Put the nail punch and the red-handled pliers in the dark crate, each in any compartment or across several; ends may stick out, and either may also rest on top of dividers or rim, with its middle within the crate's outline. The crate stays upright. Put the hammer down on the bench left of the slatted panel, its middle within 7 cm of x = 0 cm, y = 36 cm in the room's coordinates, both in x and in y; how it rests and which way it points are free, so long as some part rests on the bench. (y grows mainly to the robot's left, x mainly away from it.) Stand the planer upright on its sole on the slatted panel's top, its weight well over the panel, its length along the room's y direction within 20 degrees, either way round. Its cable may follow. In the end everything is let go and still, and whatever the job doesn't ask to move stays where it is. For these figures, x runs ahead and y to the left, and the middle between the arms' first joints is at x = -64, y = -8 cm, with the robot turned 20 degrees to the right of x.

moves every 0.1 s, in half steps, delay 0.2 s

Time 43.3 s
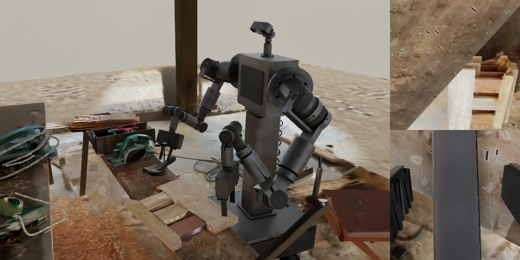C520 R452721723474587458415500552050e510697813 L534691545505600499539499592096e580677541

R497514497
R499514497
R501512498
R498510499
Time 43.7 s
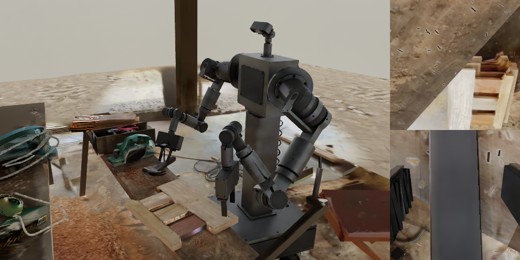C520 R452724723474587457415500552050e510698814 L534691545505600499539499592096e580677541

R498510499
R501508498
R500506500
R500506500
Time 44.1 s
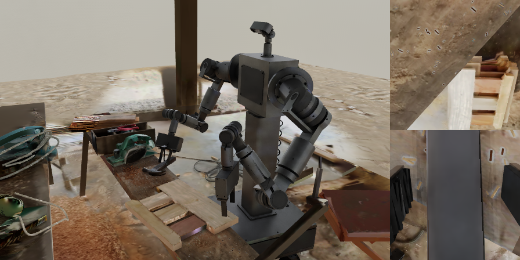C520 R451726722474587457415500552050e511698814 L534691545505600499539499592096e580677541

R500506500
R500506500
R500506500
R502506501
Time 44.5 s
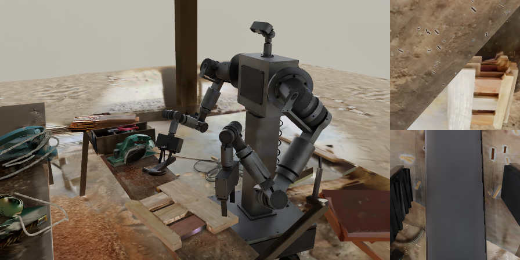C520 R451727722474587457415500552050e511698814 L534691545505600499539499592096e580677541

R502506501
R500506500
R500504500
R500504500
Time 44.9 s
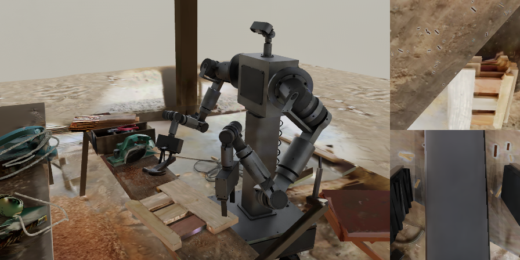C520 R451728722474587457415500552050e512698815 L534691545505600499539499592096e580677541

R500506500
R500506500
R500504500
R500504500
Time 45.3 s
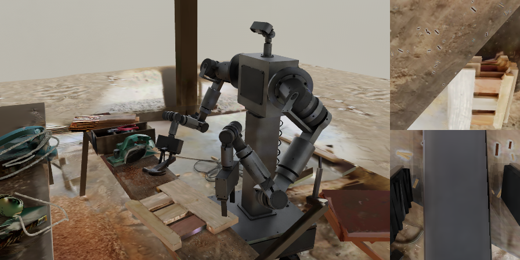C520 R451729722474587457415500552050e512698815 L534691545505600499539499592096e580677541

R502504501
R502502501
R500502500
hold
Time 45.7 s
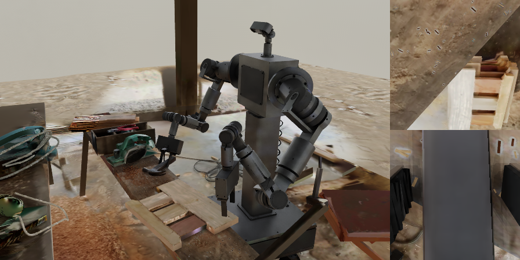C520 R452730722474587457415500552050e512698815 L534691545505600499539499592096e580677541

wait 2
R500500500502500501460
R500500500502500501460
R500500500500500500470
R500500500500500500470
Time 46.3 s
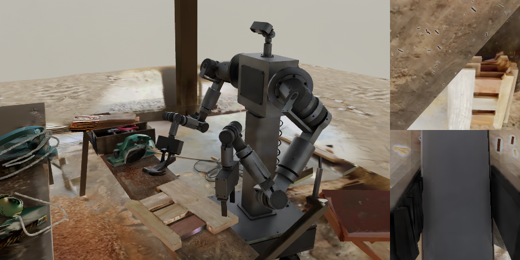C520 R451731722474587458415500552031e512698815 L534691545505600499539499592096e580677541

R500500500500500500470
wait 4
R500494500
R500486500
R498470499
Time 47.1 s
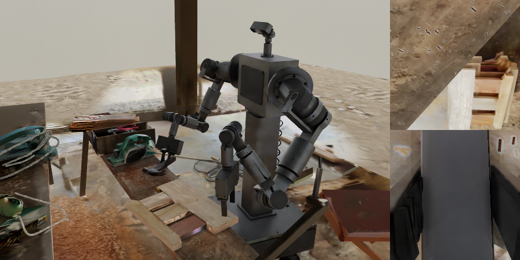C520 R452730722474587458415500552031e512698815 L534691545505600499539499592096e580677541

R498456499
R498440499
R499428497
R497458497
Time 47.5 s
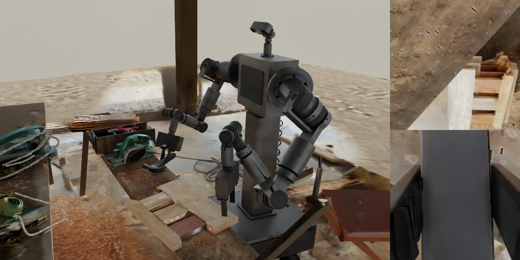C520 R452723723474587459415500552031e510697813 L534691545505600499539499592096e580677541

R497490497
hold
hold
R502498484500496500490e496498488
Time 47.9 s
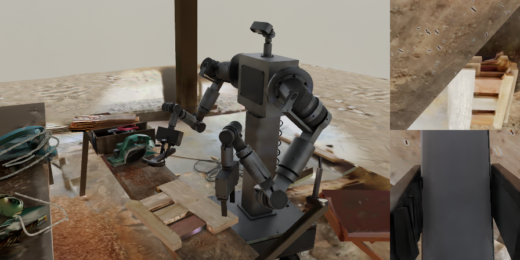C520 R451716722474587458415500552031e506696808 L534691545505600499539499592096e580677541

R511492440500484496490e486488452
R523478387498466493490e471474410
R535460347498452495490e463456382
R551442327497442497490e460438366
R566426326496438500490e463424365
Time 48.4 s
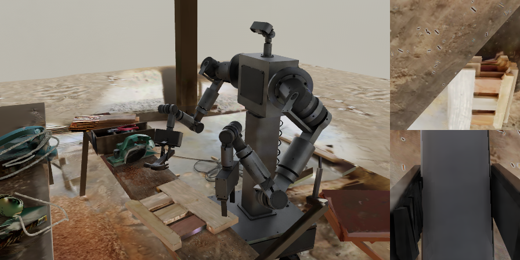C520 R455713704486588454406503535031e502691795 L534691545505600499539499592096e580677541

R573418344497440503490e469414376
R569420370498444506490e475412388
R556436408498456506490e485428420
R537460446499474504490e492454452
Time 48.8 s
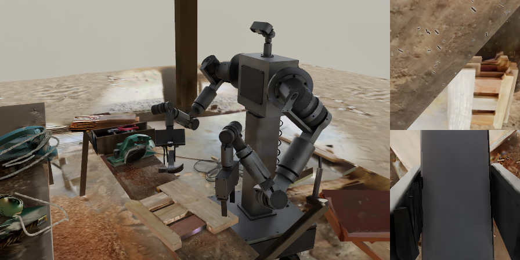C520 R470698669508587451401503489031e495676769 L534691545505600499539499592096e580677541

R513482481499492502490e498484482
R501496498
R500500500
hold
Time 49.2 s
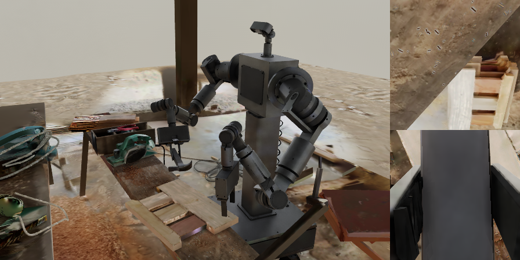C520 R476691660514587452404500474031e493667759 L534691545505600499539499592096e580677541

hold
L478504524506508502500e490502511
L423510587519526511500e458504544
L364508667532548523500e425504583
L328490741540564530500e400492614
L329460784543570535500e391478632
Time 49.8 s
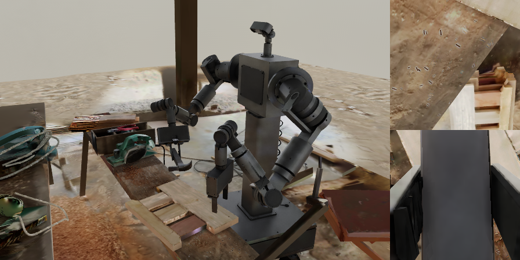C520 R476691660514587452404501474031e493667759 L522692559499600510553492585096e573677548

L350430801541570539500e399464642
L389414783535562538500e417456633
L429420725527548531500e442458604
L467448635515528518500e468472565
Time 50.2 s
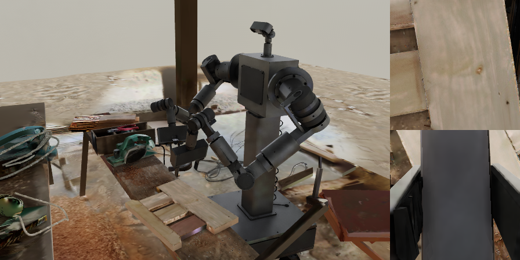C520 R476691660514587452404501474031e493667759 L490684613487590541587491548096e554673573

L490480550504510506500e489488524
L499496508
hold
hold
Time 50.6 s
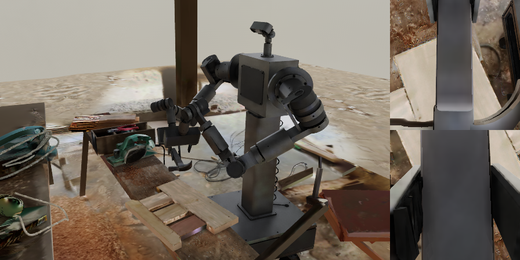C520 R476691660514587452404501474031e493667759 L480673645485582555597500526096e545667588

hold
L500500500500500500460
L500500500500500500460
L500500500500500500479
L500500500500500500490
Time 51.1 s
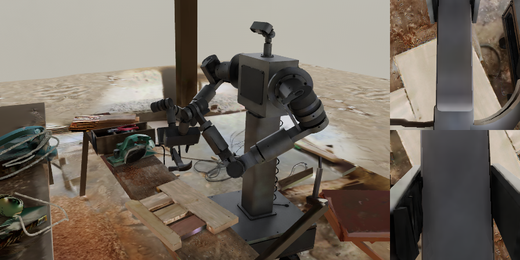C520 R476691660514587452404501474031e493667759 L480673646485582555597500526066e545667588

hold
hold
hold
hold
